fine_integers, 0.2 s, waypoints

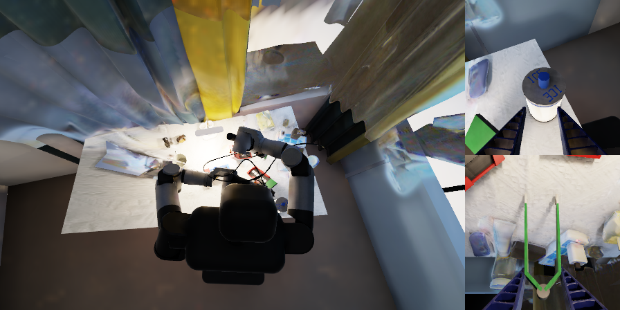R 452 -172 155, 14 -48 -87, 95 30 -1, 41. L 164 -197 163, -21 -83 -51, -97 24 1, 41. Camera 42 21 1297, 30 0 -95, 3 -100 1
45168,-17210,15450,15923,21711,-4359,4125,16384,-19680,16294,13686,-17359,7668,4072

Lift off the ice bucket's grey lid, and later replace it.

45120,-17333,14825,15908,21691,-4379,3954,16173,-20355,16294,13592,-17393,7705,4172
